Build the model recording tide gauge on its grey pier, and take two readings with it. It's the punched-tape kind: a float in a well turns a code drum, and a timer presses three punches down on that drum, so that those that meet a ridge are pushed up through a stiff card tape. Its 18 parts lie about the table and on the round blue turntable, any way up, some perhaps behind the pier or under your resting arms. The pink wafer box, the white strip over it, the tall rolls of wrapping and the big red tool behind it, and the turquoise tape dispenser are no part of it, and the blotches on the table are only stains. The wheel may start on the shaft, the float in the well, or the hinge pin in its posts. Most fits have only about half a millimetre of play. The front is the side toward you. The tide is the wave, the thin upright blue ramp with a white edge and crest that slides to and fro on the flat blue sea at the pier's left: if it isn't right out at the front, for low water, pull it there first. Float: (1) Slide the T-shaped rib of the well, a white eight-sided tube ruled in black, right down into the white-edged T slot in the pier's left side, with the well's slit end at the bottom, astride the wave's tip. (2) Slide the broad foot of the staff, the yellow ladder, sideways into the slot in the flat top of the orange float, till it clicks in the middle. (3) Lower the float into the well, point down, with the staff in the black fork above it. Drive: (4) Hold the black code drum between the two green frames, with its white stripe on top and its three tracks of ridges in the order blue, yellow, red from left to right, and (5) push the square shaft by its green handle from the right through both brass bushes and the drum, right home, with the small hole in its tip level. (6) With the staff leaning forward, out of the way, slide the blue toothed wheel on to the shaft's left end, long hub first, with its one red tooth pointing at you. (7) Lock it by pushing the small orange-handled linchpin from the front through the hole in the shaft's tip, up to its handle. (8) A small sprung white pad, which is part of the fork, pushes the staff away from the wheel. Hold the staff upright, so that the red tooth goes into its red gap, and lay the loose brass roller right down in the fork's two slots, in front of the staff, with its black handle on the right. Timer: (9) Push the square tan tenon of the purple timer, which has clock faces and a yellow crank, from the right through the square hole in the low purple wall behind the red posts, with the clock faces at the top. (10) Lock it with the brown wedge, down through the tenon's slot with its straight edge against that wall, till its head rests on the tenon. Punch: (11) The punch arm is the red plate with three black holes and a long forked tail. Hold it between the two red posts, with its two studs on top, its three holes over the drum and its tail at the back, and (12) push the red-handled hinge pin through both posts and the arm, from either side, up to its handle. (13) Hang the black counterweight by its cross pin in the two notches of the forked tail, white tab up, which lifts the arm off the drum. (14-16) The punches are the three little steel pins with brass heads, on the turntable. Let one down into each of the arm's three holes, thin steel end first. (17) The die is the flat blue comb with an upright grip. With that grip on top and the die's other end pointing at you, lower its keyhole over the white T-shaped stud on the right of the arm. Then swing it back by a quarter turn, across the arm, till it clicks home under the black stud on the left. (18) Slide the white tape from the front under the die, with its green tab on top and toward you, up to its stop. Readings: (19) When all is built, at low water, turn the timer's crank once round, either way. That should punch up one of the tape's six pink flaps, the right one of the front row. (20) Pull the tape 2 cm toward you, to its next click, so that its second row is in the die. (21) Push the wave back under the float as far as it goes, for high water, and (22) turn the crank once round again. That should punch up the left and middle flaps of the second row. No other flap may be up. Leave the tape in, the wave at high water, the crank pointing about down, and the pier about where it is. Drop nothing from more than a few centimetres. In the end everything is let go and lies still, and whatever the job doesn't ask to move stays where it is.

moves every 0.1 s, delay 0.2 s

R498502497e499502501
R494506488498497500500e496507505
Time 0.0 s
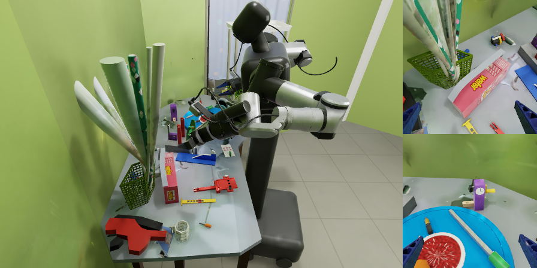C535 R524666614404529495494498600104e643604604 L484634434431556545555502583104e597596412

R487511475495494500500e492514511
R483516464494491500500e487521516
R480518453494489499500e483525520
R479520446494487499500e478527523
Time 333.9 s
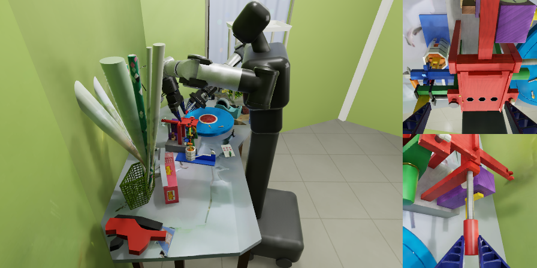C535 R475681568437550441431429514016e567611643 L473668528527596495519500598082e491587484

L509491457e500487451
L511492462e503489456
L511494470e504492464
L507497482501501500500e504495478
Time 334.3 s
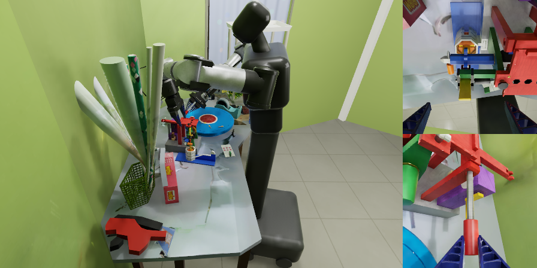C535 R475681568437550441431429514016e567611643 L476664511527596495519500598082e490582466

L503500493e502498490
L501501497
hold
hold
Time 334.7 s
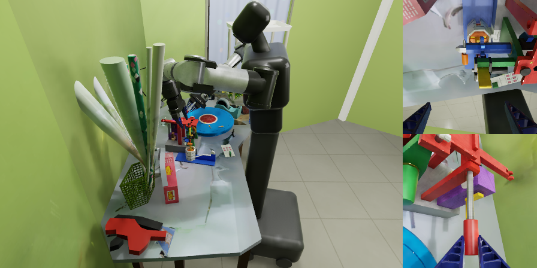C535 R475681568437550441431429514016e567611643 L478663506527596495520499598082e491580459

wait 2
R500500498
R500500496
R499500495
R499500495
R499500496
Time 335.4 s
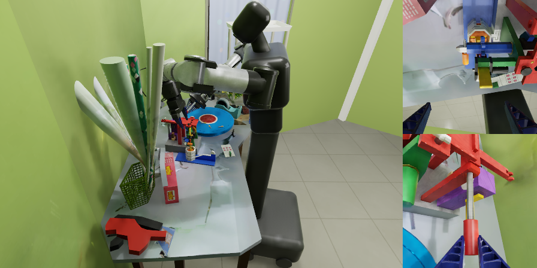C535 R475681567437550441431429514016e567611643 L478663506527596495520499598082e491580459

R499500497
R499499496
R499499495
R499500495
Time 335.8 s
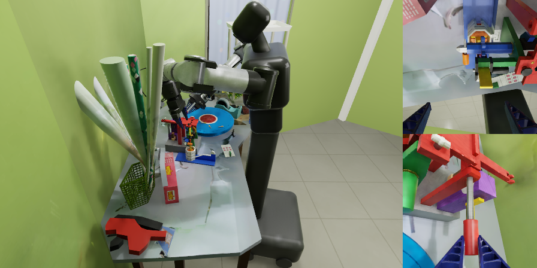C535 R474681565437550440431430515016e566612642 L478663506527596495520499598082e491580459

R499500497
R499500497
R499499496
R499499495
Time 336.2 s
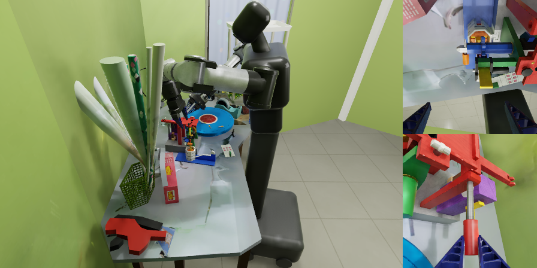C535 R474681564437550440431429515016e566613642 L478663506527596495520499598082e491580459

R499500495
R499500496
R499500497
R499500496
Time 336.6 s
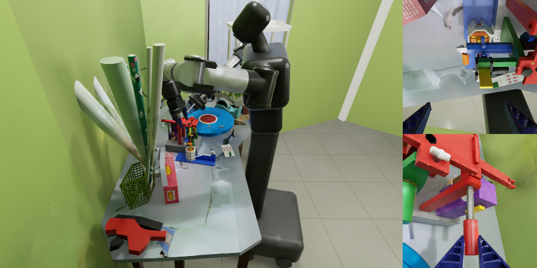C535 R474681562437550440431429515016e565614641 L478663506527596495520499598082e491580459

R499499495
R499499495
R499500497
R499500497
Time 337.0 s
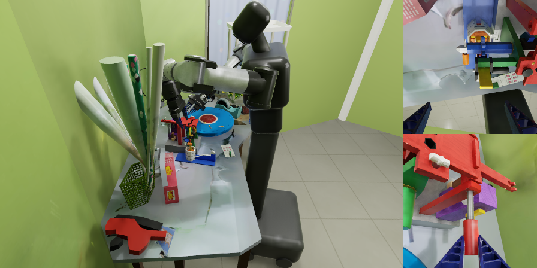C535 R473681561437550441431429514016e565615641 L478663506527596495520499598082e491580459

R499500496
R499500495
R499500495
R499500497
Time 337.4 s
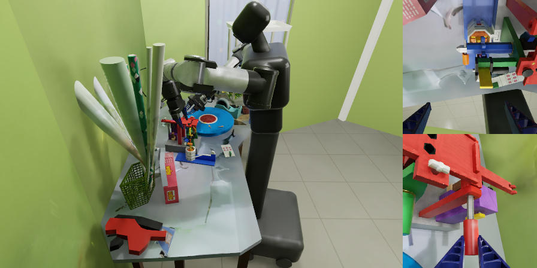C535 R473681559437550440431429514016e564616640 L478663506527596495520499598082e491580459

R499500497
R499500496
R499500496
R499500496
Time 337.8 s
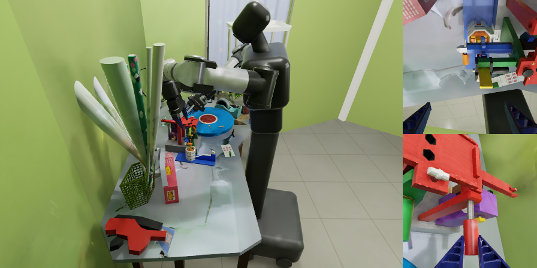C535 R473681558437550440431429514016e563617640 L478663506527596495520499598082e491580459

R499500497
R499500497
R500500495
R500500494
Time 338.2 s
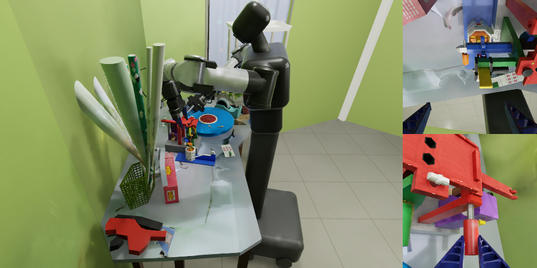C535 R472681557437550441431429514016e563618639 L478663506527596495520499598082e491580459

R500500494
R500500495
R501500496
R502500497
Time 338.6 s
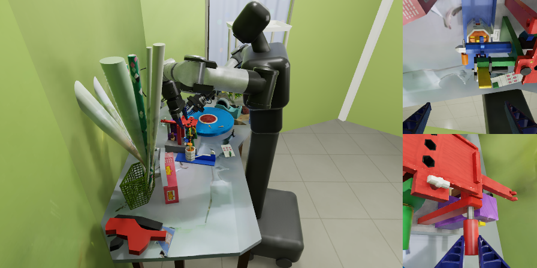C535 R472681556436550441431429514016e562619639 L478663506527596495520499598082e491580459

R502500497
R502500497
R502500497
R502500497
R502500497
R502500497
R502500497
R502500497
R502500497
R502499497
R502500497
R503500497
R502500497
R502501497
R501501498
R501501498
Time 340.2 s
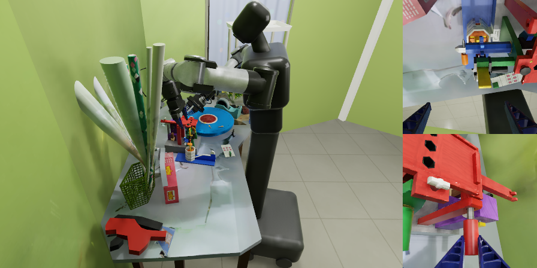C535 R472681555436550441431429514016e562619639 L478663506527596495520499598082e491580459

R500501499
R500500499
hold
R501500499
R502499499
R502499499
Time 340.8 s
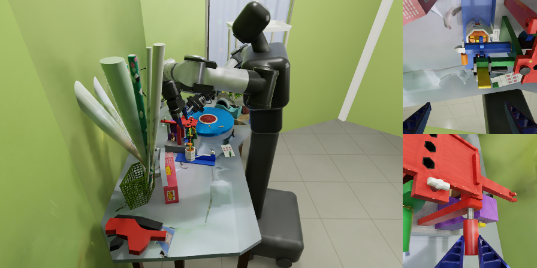C535 R472681555437550441431429514016e562619639 L478663506527596495520499598082e491580459

R502500499
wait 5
R500501497
R500501496
R500500495
R499500495
R499500494
